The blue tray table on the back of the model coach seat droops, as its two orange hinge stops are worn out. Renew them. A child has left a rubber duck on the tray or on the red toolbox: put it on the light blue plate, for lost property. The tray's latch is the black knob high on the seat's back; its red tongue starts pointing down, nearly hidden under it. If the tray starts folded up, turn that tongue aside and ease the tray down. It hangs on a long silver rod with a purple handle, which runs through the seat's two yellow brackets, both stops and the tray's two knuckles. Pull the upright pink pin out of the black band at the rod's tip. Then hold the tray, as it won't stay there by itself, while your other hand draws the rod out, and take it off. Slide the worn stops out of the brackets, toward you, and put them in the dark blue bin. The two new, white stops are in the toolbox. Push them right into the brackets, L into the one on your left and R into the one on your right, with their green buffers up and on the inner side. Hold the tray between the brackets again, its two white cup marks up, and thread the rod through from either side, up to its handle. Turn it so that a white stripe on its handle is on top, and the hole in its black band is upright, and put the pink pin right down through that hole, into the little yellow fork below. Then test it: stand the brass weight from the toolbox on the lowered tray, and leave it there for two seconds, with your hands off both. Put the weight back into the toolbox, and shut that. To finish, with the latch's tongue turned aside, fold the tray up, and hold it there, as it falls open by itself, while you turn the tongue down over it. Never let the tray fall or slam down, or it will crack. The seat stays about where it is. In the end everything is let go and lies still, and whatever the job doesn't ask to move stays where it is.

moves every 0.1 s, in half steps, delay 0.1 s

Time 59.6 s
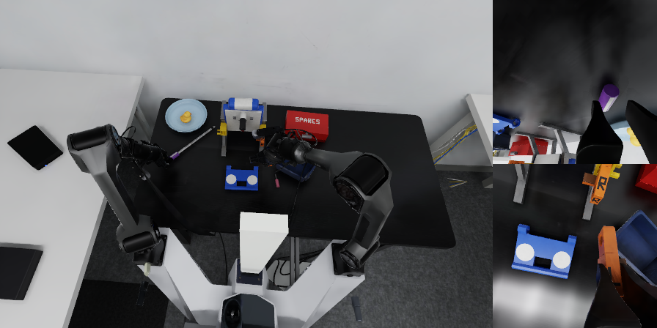C562 R528713366498594534598496518012 L429740381537586535430501572033

R556514504482492500500
R549522509484492498500
R550532520484494498500
R552538526484492498500
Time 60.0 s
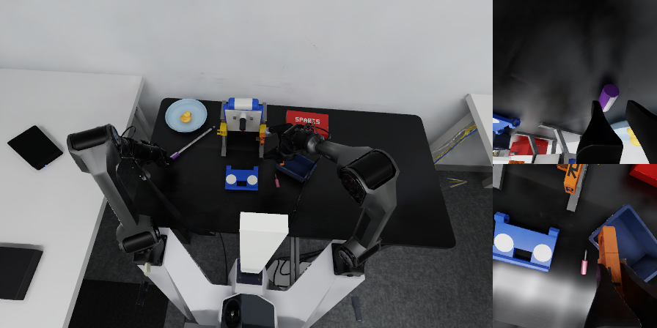C562 R538716368496597525597498524012 L429740381537586535430501572033

R542530523486494498500
R530524519490496501500
R522520519492496501500
R518518518492498501500
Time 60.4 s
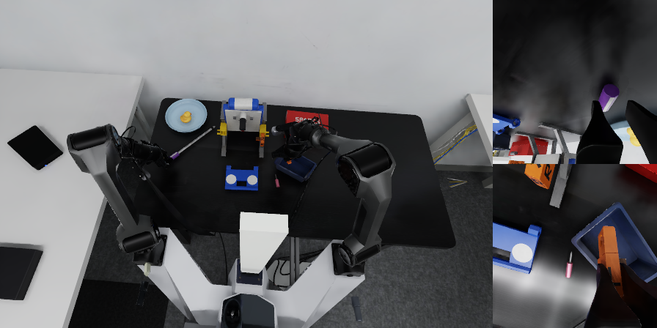C562 R545721372497598518596498527012 L429740381537586535430501572033

R515516514494498501500
R513514509494500501500
R511512509
R511510509496500502500
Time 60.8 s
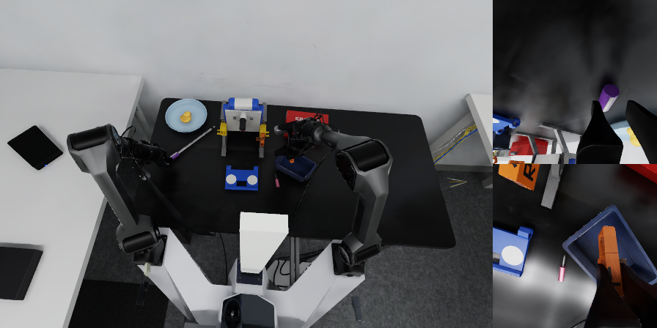C562 R548724374496599516596499529012 L429740381537586535430501572033

R509510509
R509510509494500501500
R506508505
R504504502
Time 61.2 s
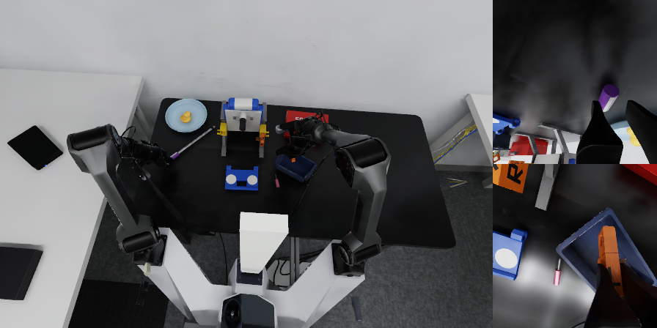C562 R549725376496599515595499530012 L429740381537586535430501572033

hold
hold
hold
hold
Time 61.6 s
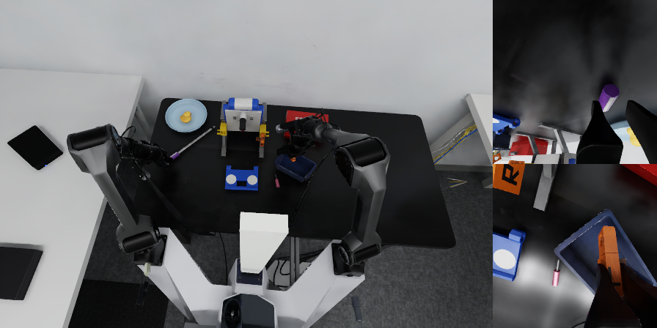C562 R550726377496599514595500530012 L429740381537586535430501572033

hold
hold
hold
hold
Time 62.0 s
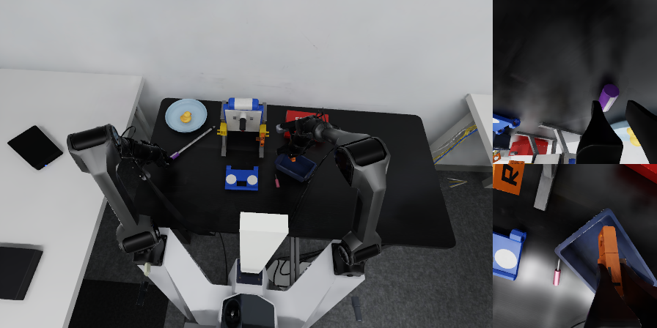C562 R550726376496599513596500529012 L429740381537586535430501572033

R498522496
R499544490
R500564486500498500500
R500572484
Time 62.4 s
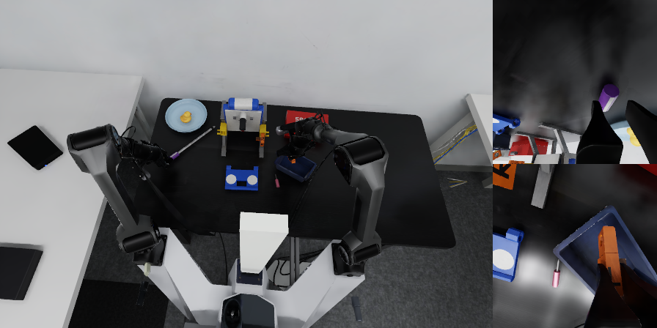C562 R550729376496599512596501529012 L429740381537586535430501572033

R497548488
R497524494
R496508498504498500516
R496504500502498500516
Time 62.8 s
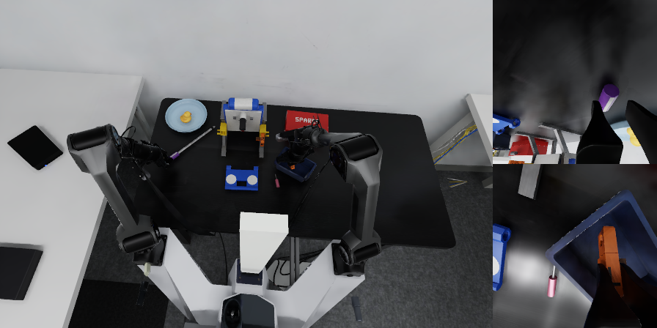C562 R550737374496599512596501529015 L429740381537586535430501572033

R496504498502498500510
R496504496
R498504496
hold
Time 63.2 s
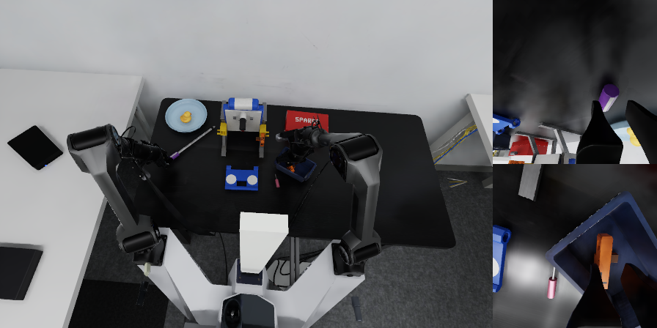C562 R550737374495599513596501529027 L429740381537586535430501572033

hold
R500464498
R500428498
R494410499505504509500
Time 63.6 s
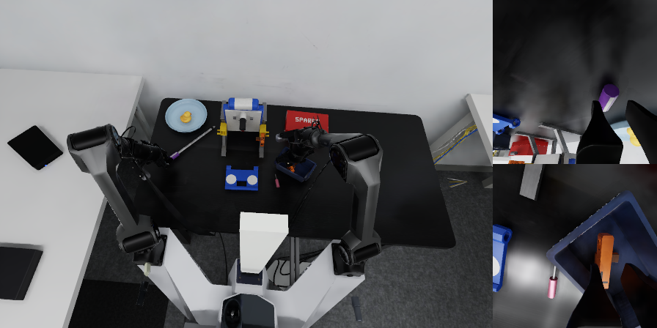C562 R550735374495599513596501529027 L429740381537586535430501572033

R486410502510508519500
R473432509519512530500
R467454510522514537500
R462472514526516535500
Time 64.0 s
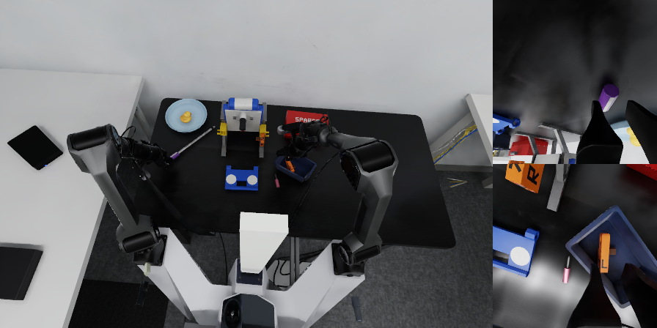C562 R547723374486597519596509527027 L429740381537586535430501572033

R456476519533518534500
R453476523537518526506
R451472525542520521506
R447472524545520509506
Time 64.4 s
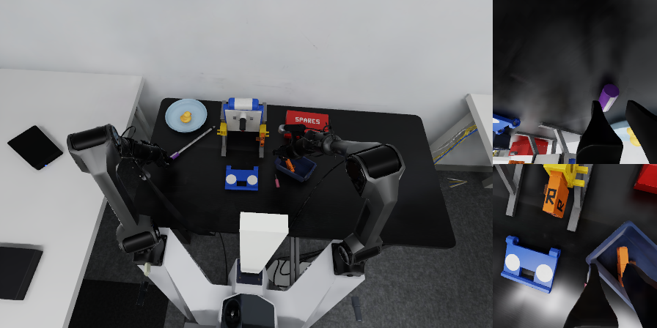C562 R540721375472589536596522520031 L429740381537586535431501572033

R449472527546522503500
R451470527545522493500
R453470527542524486500
R474482517526520487500
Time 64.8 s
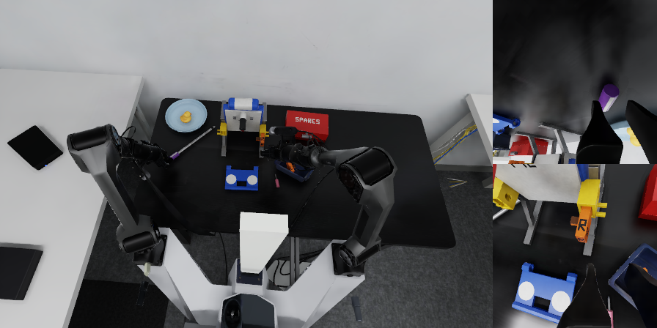C562 R530717379476576560597519515035 L429740381537586535431501572033

R478488518520520484500
R476486519518520484500
R474486521518520484500
R478492520513516487505
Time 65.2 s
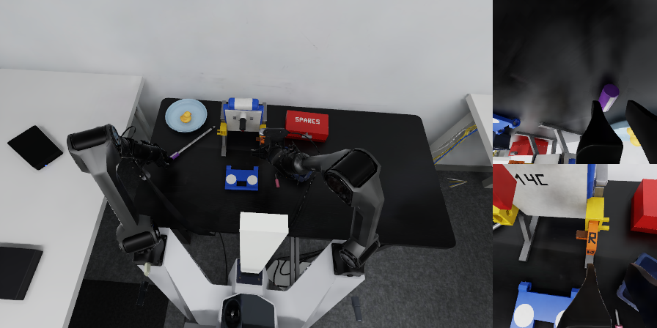C562 R525716381490570571599508506035 L429740381537586535431501572033

R486496521509512491505
R490500521507510495500
R492502521506508497500
R492502521506508497500
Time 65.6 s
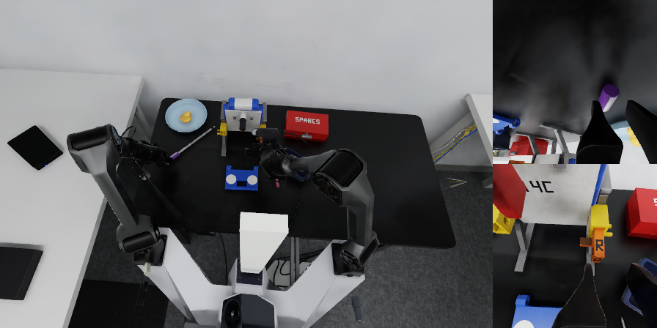C562 R523717383498567574600502500039 L429740381537586535431501572033

R490500521504506496500
R490498517504506498500
R493496511
R495496508
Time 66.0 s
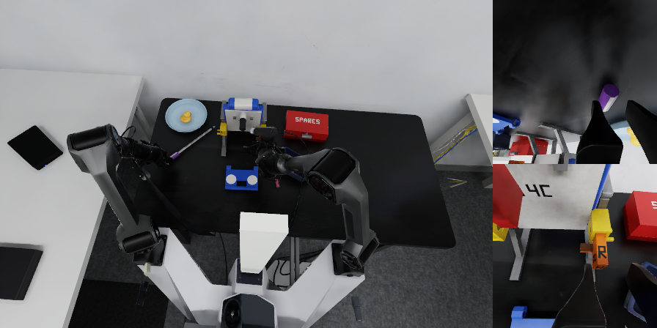C562 R522718385502565576600500497039 L429740381537586535431501572033

R495496506
R495494506
R495494506
R498496504
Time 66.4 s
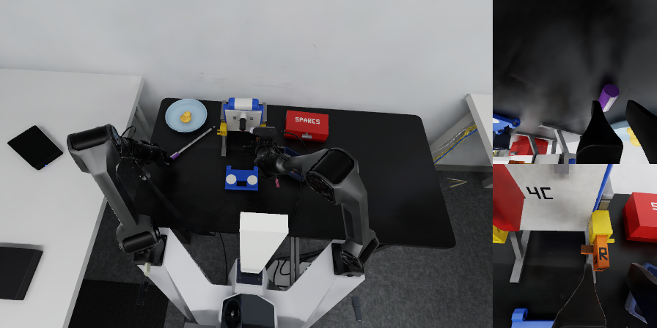C562 R522717386503565576600500496039 L429740381537586535431501572033

hold
hold
hold
R502516518504500498489
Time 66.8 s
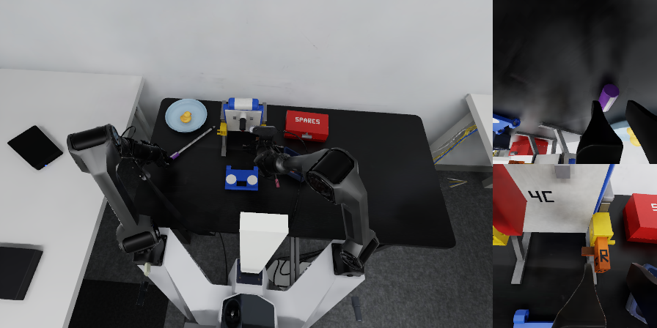C562 R521717386503565576600500496039 L429740381537586535431500572033

R504532537508500499489
R503536543508500501493
R504530541506500503500
R503514528
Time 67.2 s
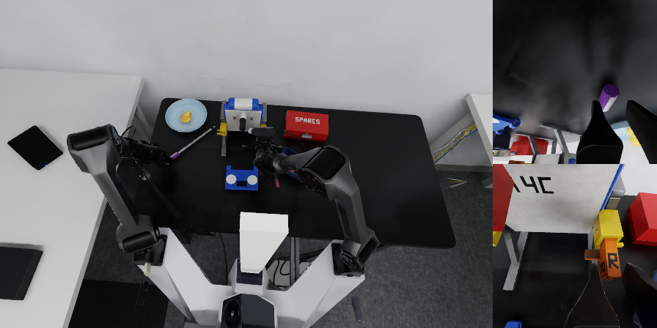C562 R521722390503563578600499497029 L429740381537586535431500572033

R500504516
R501500508
R500498504
R502500504500500502480
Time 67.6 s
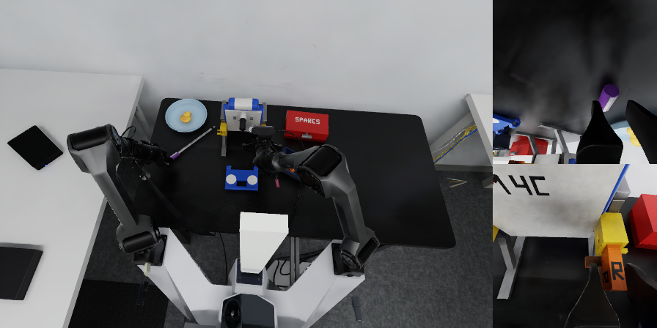C562 R521724392503562579600499497029 L429740381537586535431500572033

R502500504500500502480
R500500502500500502490
hold
hold
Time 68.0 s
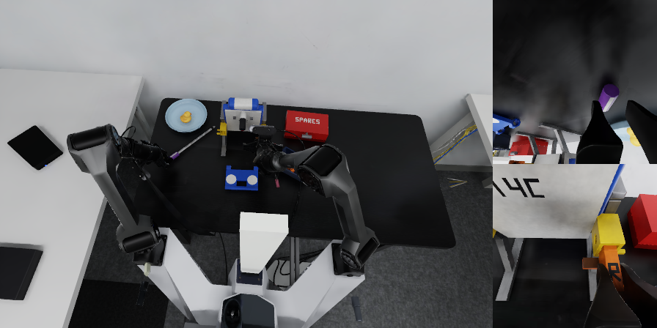C562 R522724393503562579600500496012 L429740381537586535431500572033

hold
R496500481500498500505
R496500463
R498500445
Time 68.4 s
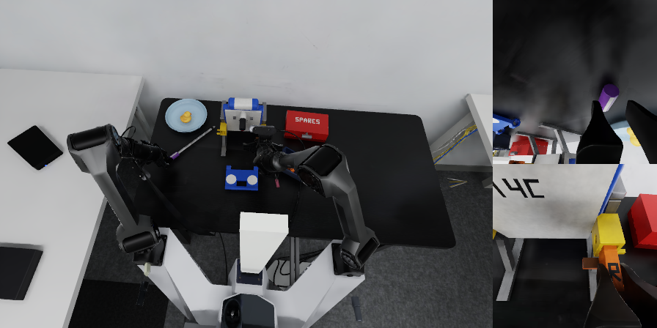C562 R522724392503562579600500496012 L429740381537586535431500572033

R499500434
R521502436489490505500
R544502444481482510500
R567498455470476513500
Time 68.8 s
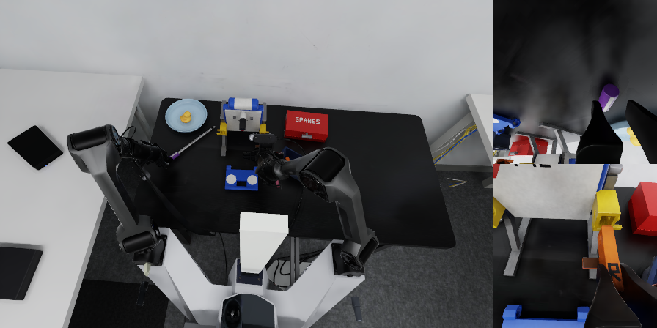C562 R523724383499565576600501501012 L429740381537586535431500572033

R580496465466476516500
R584496467464478512500
R585498463463480510500
R560498470473486505500
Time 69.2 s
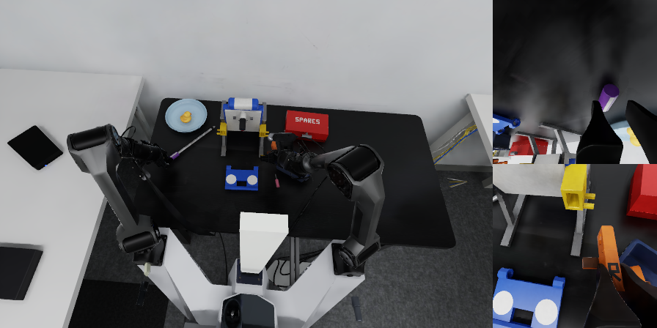C562 R535724378484577561599511512012 L429740381537586535431500572033

R562498471470486499500
R566498471470486495500
R555496476475488493500
R548492481479490490500
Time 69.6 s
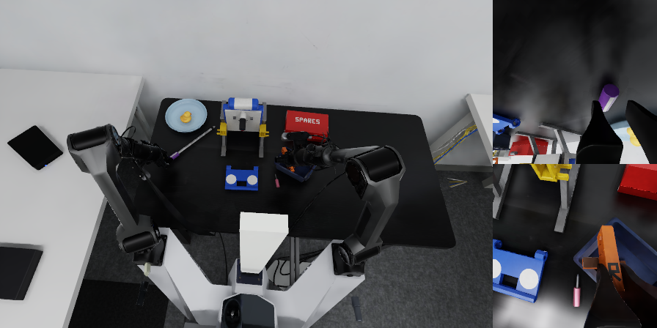C562 R546725373479587544597514519012 L429740381537586535431500572033

R544490487481490486500
R542490486483492486500
R531490489487494491500
R525490493491494491500
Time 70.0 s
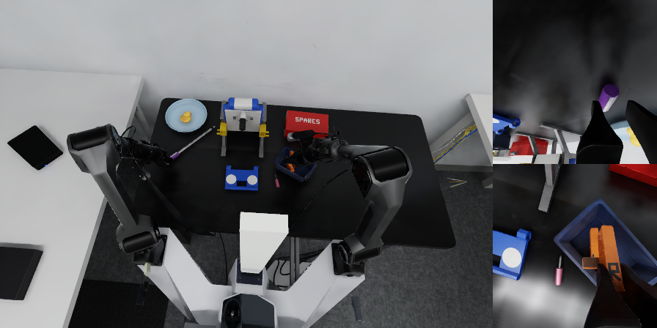C562 R554725370484593532597508524012 L429740381537586535431500572033

R521490494493496491500
R519492496495496491500
R517492496495496491500
R516492498495496491500
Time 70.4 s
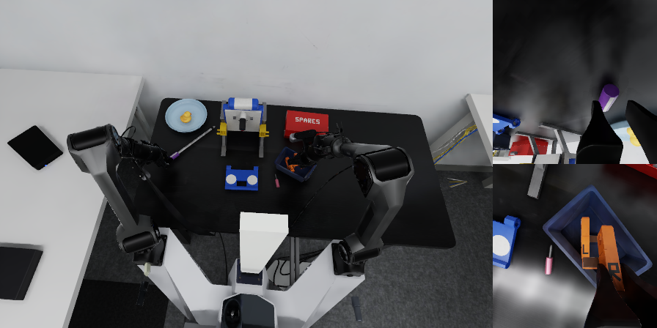C562 R557725368488596526596504528012 L429740381537586535431500572033

R516492498495498491500
R514494498495498493500
R508494497
R502496498
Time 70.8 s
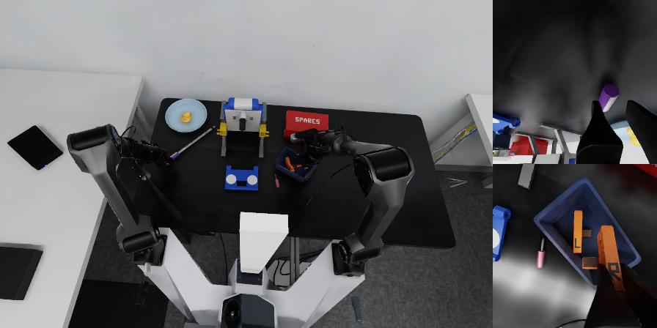C562 R560724368493597522595500530012 L429740381537586535431500572033

hold
R496496502
R496496502
R496496502
R496496502
R498498502
R498498502
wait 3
R496524504
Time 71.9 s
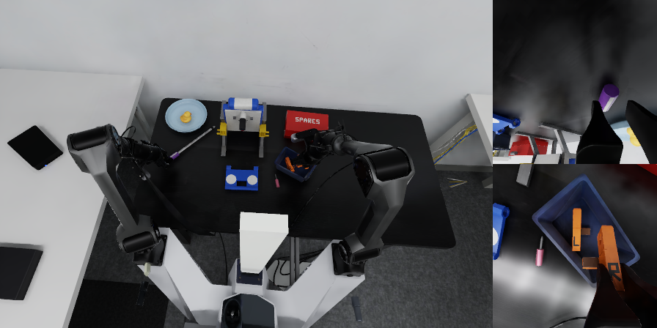C562 R561724368493597522595500530012 L429740381537586535431500572033

R492548503
R492572503
R494586497500502500500
R497564494
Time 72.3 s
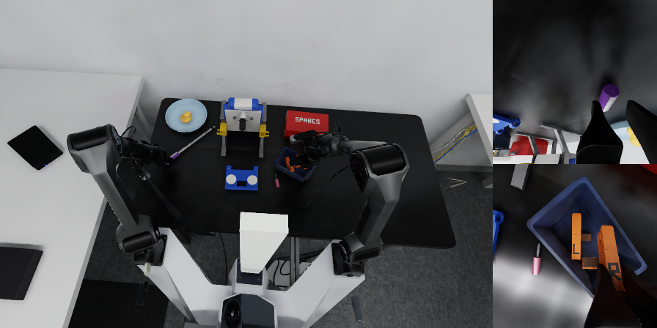C562 R560730370493597524596500529012 L429740381537586535431500572033

R499536492
R499518492498500500516
R499514492496498500516
R499514490496498500510
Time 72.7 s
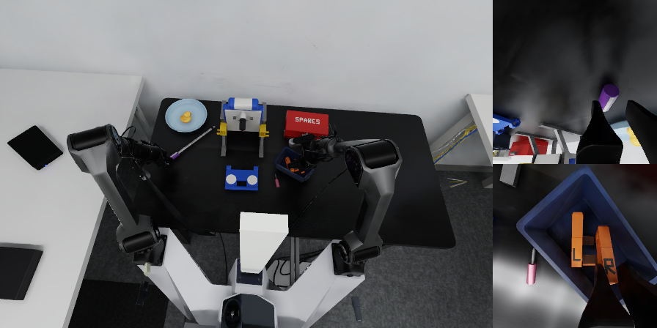C562 R560734370493597525596500528022 L429740381537586535431500572033

R499514490
R501510492
R501508492
R503474494
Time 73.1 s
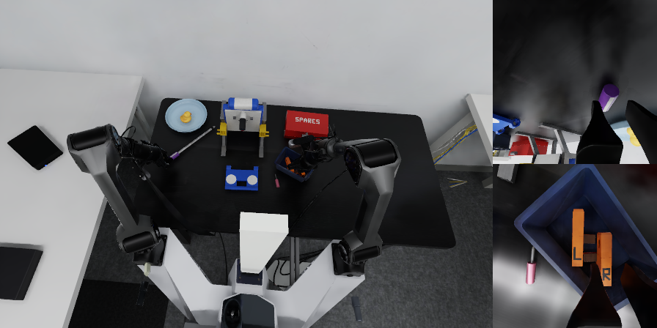C562 R560736369493597524596500528027 L429740381537586535431500572033

R503442494
R509416511502508500506
R513406528506514501506
R516432558514524502512
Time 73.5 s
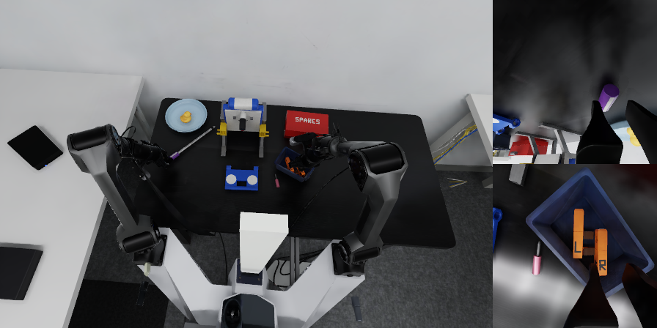C562 R560728369492597523596501528031 L429740381537586535431500572033

R524460579520532500510
R521478565516526500505
R522490571516526500510
R526494579518530502510
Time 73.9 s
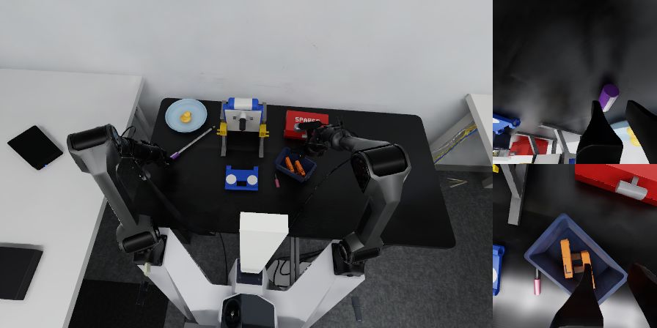C562 R562723378496595531599499514043 L429740381537586535431500572033

R521494567516524502506
R521492565516524502510
R519492562516522502509
R519492564516524502505
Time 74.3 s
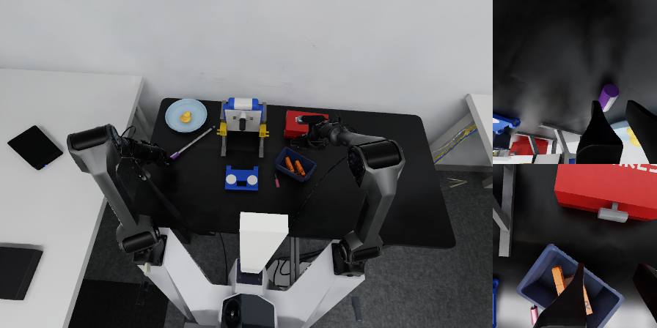C562 R564723388500592538600499501056 L429740381537586535431500572033

R516490552514518502500
R514496542510514499505
R512500536508510499505
R512504534508508501500
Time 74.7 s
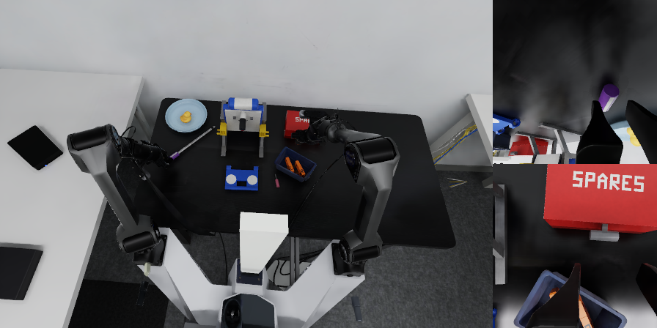C562 R566724394504590543600499492062 L429740381537586535431500572033

R511502531508506501500
R509500529506506501500
R509498527506506501500
R509498527506506501500
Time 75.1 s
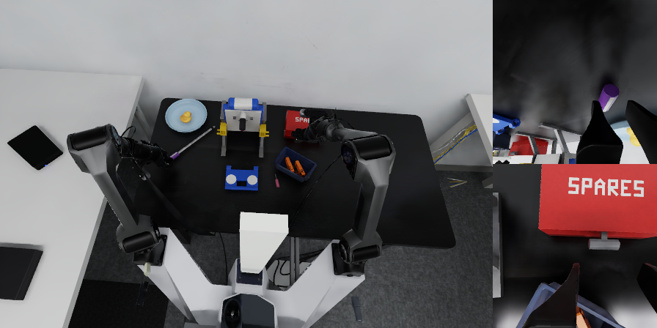C562 R567726397505590544599500489063 L429740381537586535431500572033

R511498525506506499500
R510494521506504499500
R508490517506502499500
R506490515
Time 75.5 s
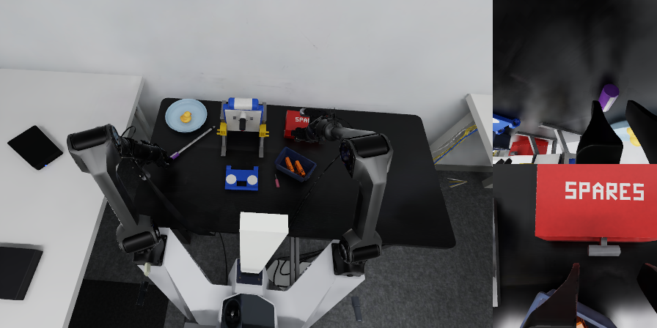C562 R567728399506589545599500487063 L429740381537586535431500572033

R507490513
R507490513
R507490511
R505490511
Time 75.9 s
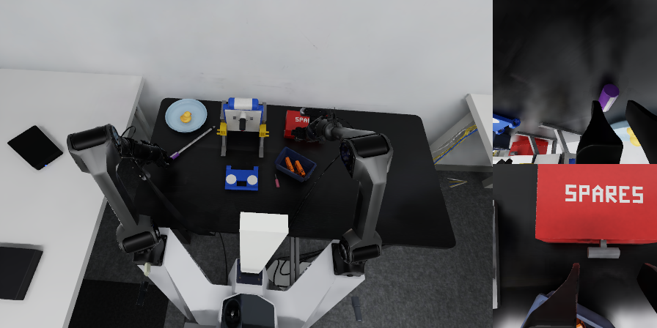C562 R568727400506589546599500487063 L429740381537586535431500572033

R503494506
R502496504
hold
hold
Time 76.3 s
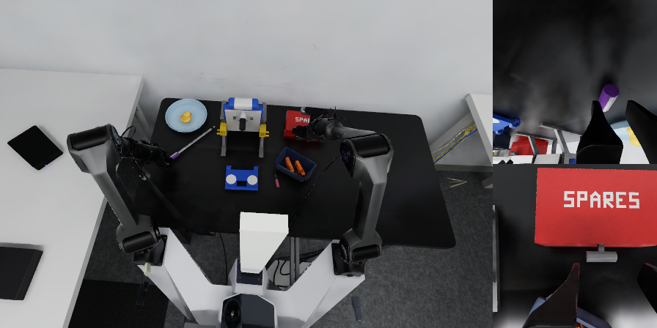C562 R568727401506588547599500487063 L429740381537586535431500572033

hold
R501516510500500500495
R502532518500500500495
R502540522500500500495
R502540518
R500534516
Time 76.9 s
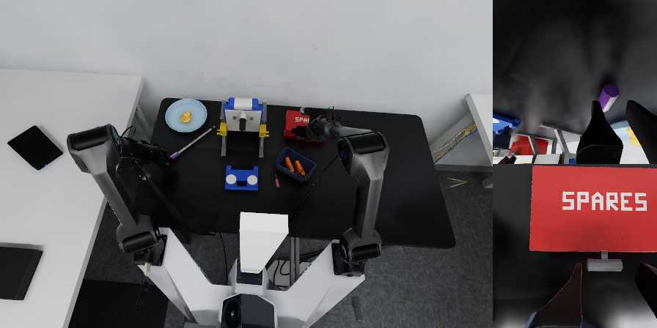C562 R568731404507588547599500487058 L429740381537586535431500572033

R500530516
R499520510
R500510504
R500504502500498502480
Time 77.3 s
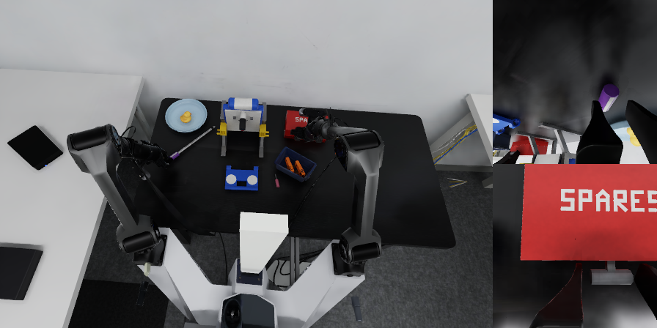C562 R569735406507588547599500487057 L429740381537586535431500572033

R500502502500498502480
R500502500500498500489
R496502500
R496502500
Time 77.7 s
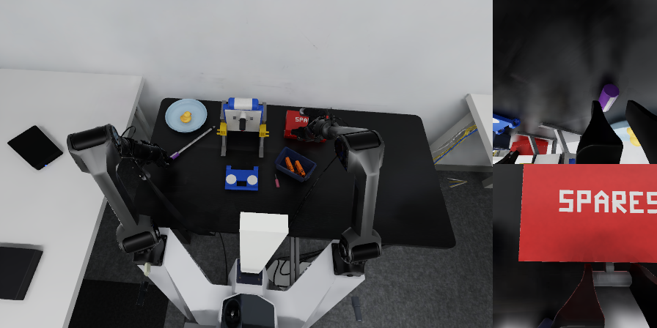C562 R569735406506588547599500487040 L429740381537586535431500572033

R496502500
R497480506502500500500
R501460512504500498500
R502442522508500499500
R502426532510500499500
R503414543514500498500
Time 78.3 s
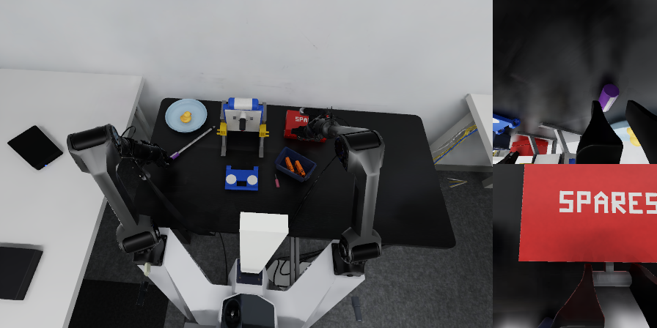C562 R569734407507588547599499487040 L429740381537586535431500572033

R504412551516500498500
R506414559518500500500
R507418565518500500507
R509424569520498500500
